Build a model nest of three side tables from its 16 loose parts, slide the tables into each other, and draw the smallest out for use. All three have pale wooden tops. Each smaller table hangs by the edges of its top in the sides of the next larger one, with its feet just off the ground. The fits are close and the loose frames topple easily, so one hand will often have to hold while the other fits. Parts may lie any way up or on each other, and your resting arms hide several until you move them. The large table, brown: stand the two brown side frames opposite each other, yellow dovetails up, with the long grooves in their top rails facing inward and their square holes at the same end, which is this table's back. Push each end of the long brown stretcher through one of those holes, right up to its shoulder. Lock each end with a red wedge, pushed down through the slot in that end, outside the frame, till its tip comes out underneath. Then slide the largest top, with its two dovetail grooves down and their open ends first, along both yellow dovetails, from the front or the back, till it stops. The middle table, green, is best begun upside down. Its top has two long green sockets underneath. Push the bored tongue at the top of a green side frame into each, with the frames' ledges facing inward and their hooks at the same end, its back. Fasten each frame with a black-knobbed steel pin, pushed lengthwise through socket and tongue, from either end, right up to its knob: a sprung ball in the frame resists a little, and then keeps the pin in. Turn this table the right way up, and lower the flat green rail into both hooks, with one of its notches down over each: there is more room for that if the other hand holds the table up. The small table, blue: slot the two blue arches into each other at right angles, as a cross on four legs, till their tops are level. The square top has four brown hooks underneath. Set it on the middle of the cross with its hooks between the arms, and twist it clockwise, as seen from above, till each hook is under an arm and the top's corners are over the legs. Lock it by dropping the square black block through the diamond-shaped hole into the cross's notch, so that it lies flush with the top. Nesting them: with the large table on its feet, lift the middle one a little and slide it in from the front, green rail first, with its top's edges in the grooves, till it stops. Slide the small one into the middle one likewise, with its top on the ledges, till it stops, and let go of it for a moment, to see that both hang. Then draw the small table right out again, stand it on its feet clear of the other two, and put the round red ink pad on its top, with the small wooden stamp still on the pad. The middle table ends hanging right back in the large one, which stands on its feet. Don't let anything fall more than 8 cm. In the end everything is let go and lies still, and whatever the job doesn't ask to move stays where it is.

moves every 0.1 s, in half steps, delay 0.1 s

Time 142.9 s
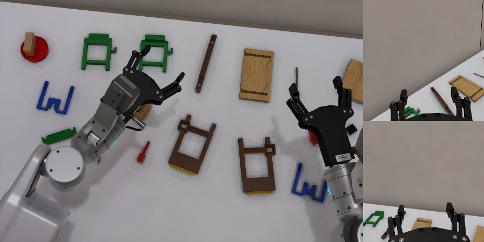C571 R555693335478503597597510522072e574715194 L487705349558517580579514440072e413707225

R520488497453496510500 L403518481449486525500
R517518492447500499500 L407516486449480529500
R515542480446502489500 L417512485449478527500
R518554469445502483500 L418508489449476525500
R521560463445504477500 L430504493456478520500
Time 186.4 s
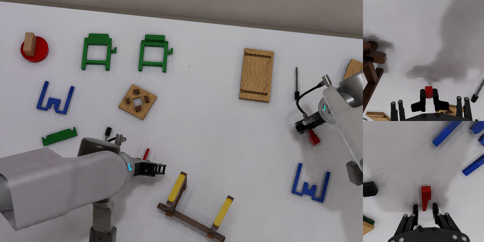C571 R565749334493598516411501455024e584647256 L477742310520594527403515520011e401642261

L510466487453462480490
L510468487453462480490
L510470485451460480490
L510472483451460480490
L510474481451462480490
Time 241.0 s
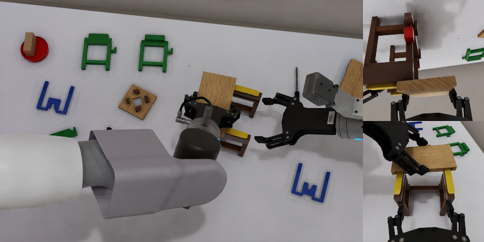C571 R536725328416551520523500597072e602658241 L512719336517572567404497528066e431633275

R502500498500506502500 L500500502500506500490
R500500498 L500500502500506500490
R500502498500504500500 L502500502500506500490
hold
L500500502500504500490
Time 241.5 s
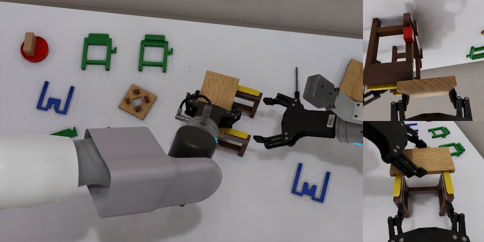C571 R536725328417550524528500596072e604657239 L513719336521572566406497533066e430632275

hold
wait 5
R498500500
R496500503
R494500501500502500500
R492500501
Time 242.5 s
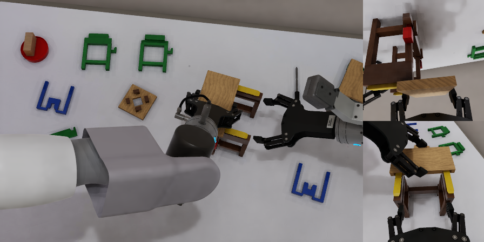C571 R536725328417550525529500596072e604657239 L513719336522572566406497535066e429632275

R494500499 L502500500
L504502497
L508502497
L512502496498500502490
L513502494
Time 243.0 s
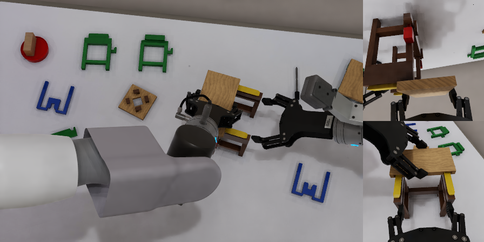C571 R535725328417550525529500596072e605657239 L513719336522572566406497535066e430632275

L515500494
L517500494
L519500493
L515500494
L512500496
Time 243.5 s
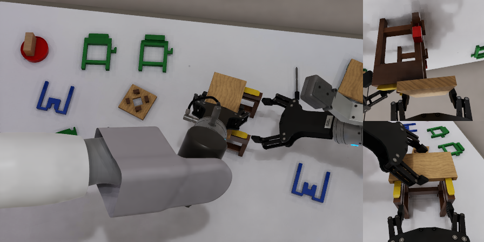C571 R535725328417550525529500596072e605657239 L516719335521573565406496535066e433632276

L508500497
L506500497
L504500497
L504500497
L504500497
L504500497
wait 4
L506500499
R498500500 L510500497
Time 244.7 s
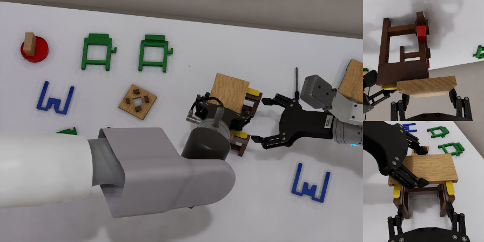C571 R535725329417550525529500596072e605657239 L518719335521573565406496535066e434633276

L514500496
L518500496
L522500495
L522500495
L518500496
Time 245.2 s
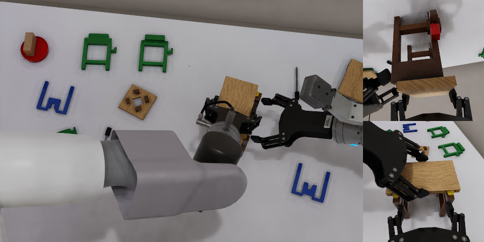C571 R535725329417550525529500596072e604657239 L522719333521573565406496535066e437633277

L514500498
L510500499
L508500499
L508500499
L510500497
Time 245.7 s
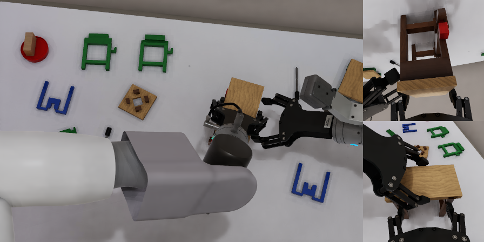C571 R535725329417550525529500596072e604657239 L525719333521573565406496534066e440634277

L508500497
L508500497
L508500497
L508500497
L508500497
L506500497
L506500497
L506500497
L505500495
L506500497
L506500497
L505500495
L506500497
L506500497
L506500497
R506496499 L504500497500502498514
R512492496 L502500500500502498507
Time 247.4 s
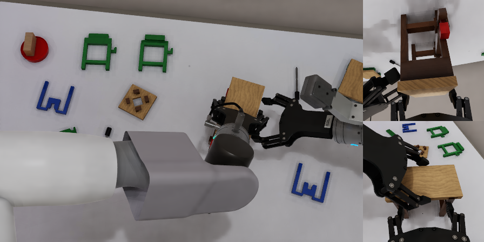C571 R535725329417550525529500596072e605657239 L525719333520573566406496534066e441634278

R524486495 L502500498500502498506
R538482495502500498500
R555486503508494487500 L494496499
R562492508511486476500 L494488497
R567500521517478463500 L491474491
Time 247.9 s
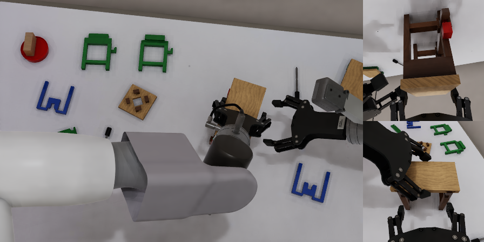C571 R541723326419554522523496597072e606654238 L526718332522573565406497535072e439633277

R568510529522472455500 L490464485
R569514535523468448500 L472458486496500503500
R572518539525464444500 L456456486492498503500
R570518541525462444500 L423466498487496506500
R572518539525464444500 L399480501481496507500
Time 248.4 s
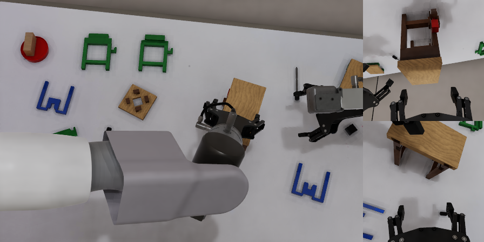C571 R557727333444582513485474595072e599648245 L519710327521576561406498535072e432628274

R572518539527464444500 L372504511475492507500
R569516537527464444500 L358526511469492510500
R567516533525464444500 L352548514467490510500e428526471
R565516532523462445500 L355560515469490508500e441536478
R563518532523460445500e494492503 L366582512471490508500
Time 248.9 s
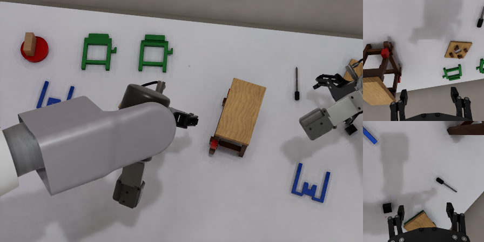C571 R574733342486596523438474574072e592642251 L488715328513591540405500532072e415628267

R563518532525462444500e502500498 L370592509471490510500
R550516528522468455500 L388592505475492507500
R547516520517472459500 L402582505479492507500
R539508517512482470500 L431562499485494506500
R524504511508488481500e511516494 L452544500491496505500
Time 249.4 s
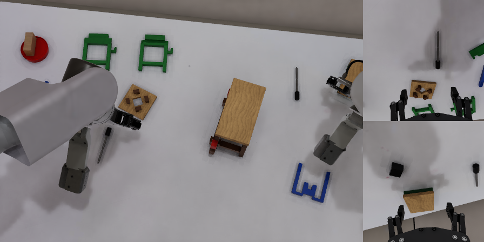C571 R587738349518589542412496547072e591641252 L462735330506598520404501526072e409637266

R517498508505494491500e513516492 L476524499
R508502501 L486512498
R508498501 L492504497
R508498501 L492504497
R508496501 L492504497
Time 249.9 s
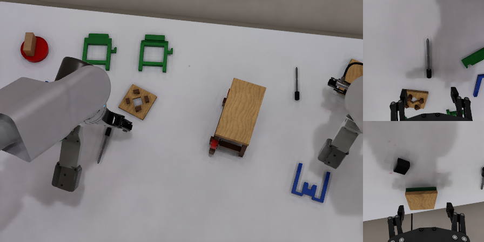C571 R588739350521587545409500542072e592642251 L458739331505598517403501525072e409639267

R510496503 L492504497
R510496503 L492504497
R510496503 L494502499
R510496503
R510496503
R510496503
R508496503
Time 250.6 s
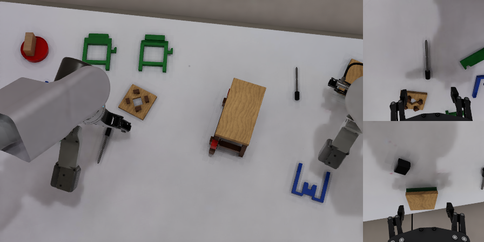C571 R589739350521587545409500543072e592642251 L458739330505598517403500525072e409639267

R504498501
hold
hold
R504506503 L500506500500500500460
R505512507 L500510500500500500460
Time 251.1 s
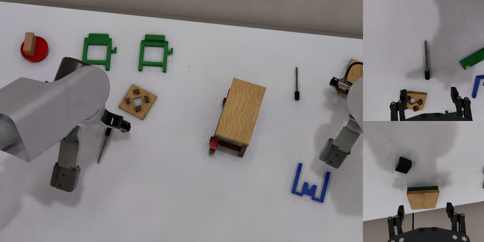C571 R589738350521587545410500543072e592643251 L457739330505598517403500525066e409639267

R506522511 L502518500500500500463
R506530511 L502524500500500500482
R508530511 L502528500500500500493
R507526509e491532505 L502528502
R507522509e493530505 L503526504
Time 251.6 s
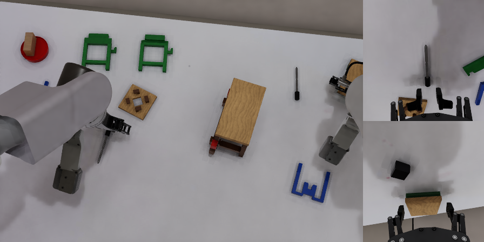C571 R591744353521587545410500543072e589647253 L458744331505598517403500525023e410641267

R503520508 L503526504
R501512506 L503518504
R500508502 L500510502
L500504502
hold
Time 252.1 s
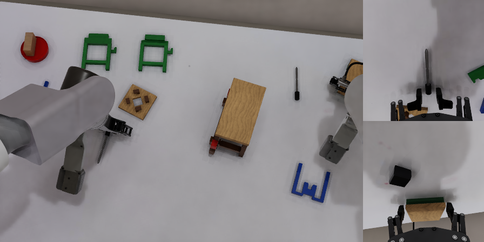C571 R592747354522587545410500543072e588651254 L458749331504598517403500525023e412643269

hold
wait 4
L500502500500500500478
L500504500500500500478
L500502500500500500490
L500502502500500500492
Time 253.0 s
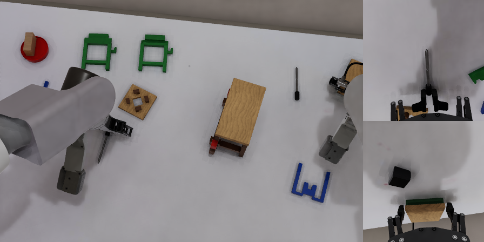C571 R592747354522587545410500543072e587652254 L458749331505598517403500525009e412643269

L500496500500500500492
L500488500500500500492
L513480488500508500492
L525472478500516500492
L555474456500532500492
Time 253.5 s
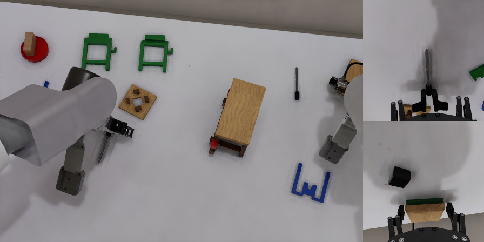C571 R592747354522587545410500543072e587652254 L459747330505599516404500529009e412642269

L577476441500544498492
L602486418500556498492
L615494406500564498492
L624498397498566498492
L620498399500566500492
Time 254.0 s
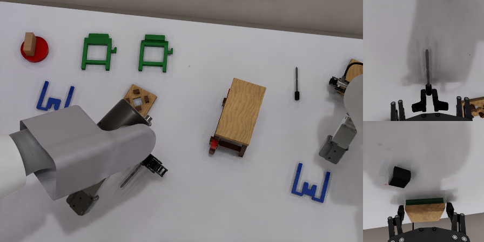C571 R592747354522587545410500543072e587652254 L482744311512598513428500569009e416640270

L618498400500568500492
L618500398498568498492
L610502405498562500492
L603506408500558500492e600484521
L583510428500546500492e586486513
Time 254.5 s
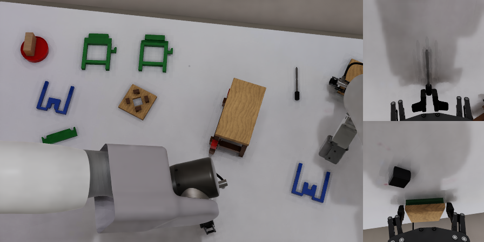C571 R592747354522587545410500543072e587652254 L511745286517598503479500598009e433639277

L558514450500536502492
L531516476500520500492
L512518486500508500492
L502514498
L502506500
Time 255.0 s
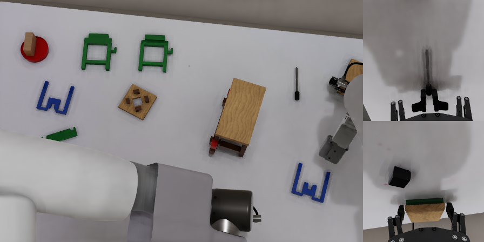C571 R592747354522587545410500543072e587652254 L522749276518598499502501600009e447638279

hold
hold
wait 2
R500500500500500500460 L500500502500500500514
R500500500500500500460 L500498502500500500513
R500500500500500500460 L500498500500500500510
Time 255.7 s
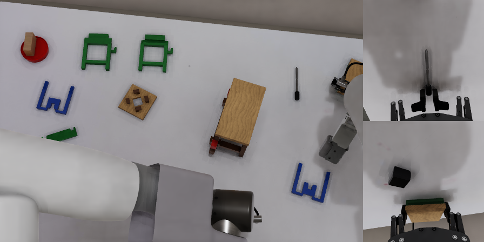C571 R592747354522587545410500543061e587652254 L522749277518598499502500600015e447639279

R500498500500500500460 L500496498
R500498500500500500460 L498490498
L498484498
L496470501
L494460499
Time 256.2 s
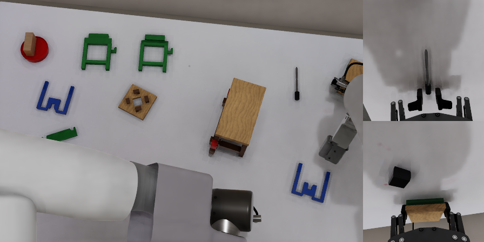C571 R592747354522587545410500543062e587652254 L522747277517599499502500600021e446637279

L492452503496494497500
L490450503493490495500e474458489
R500492502 L489458510487478490500e460470489
R500486502 L487468512478468487500
R494476487499500508490 L484478518469456482500
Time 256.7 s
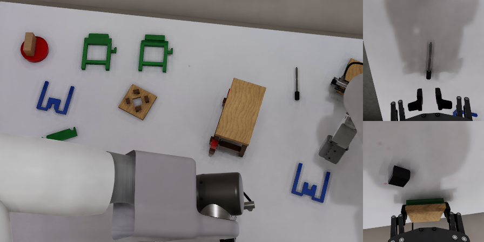C571 R592747354521587545410500543062e587651254 L520738277522597495493507600021e440631277

R486470472498498516490 L487484520465450476500
R469468448498494531490 L485488522463446477500
R446470426496490543490 L485490520461446477500
R429476405493492553490 L485490520460446475500
R409480395494492561490 L485490520460446475500
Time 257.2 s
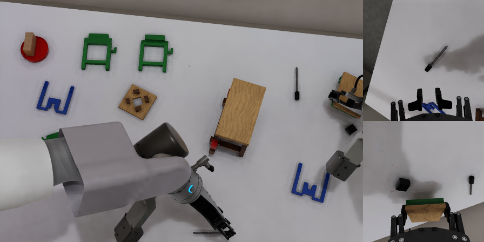C571 R583740341496591542411478539062e601645243 L516733281549585479453546575021e420639272

R401482392494496561490e565518415 L485490520463446477500
R397478395492500562490e554526418 L483490520463446477500
R390474400494504561490 L481492521461446477500
R392470401494508559490 L483492520461446477500
R389466406492512562490 L482492518461446477500
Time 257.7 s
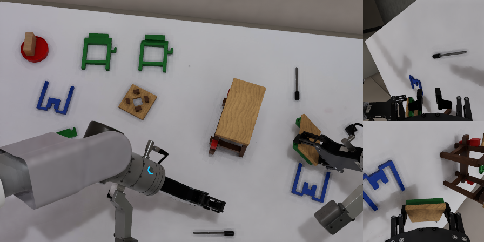C571 R557734314447576538436435541062e616648222 L513730287576563484441577525021e405647264

R389464412492518564490 L480494515461448477500e451536452
R387470420492524564490 L480494515461448477500e455534451
R385476426490526564490 L484490516461446477500
R397490439489524554490 L488492514463450479500
R411502451490524546490e492554501 L489494511465454478500
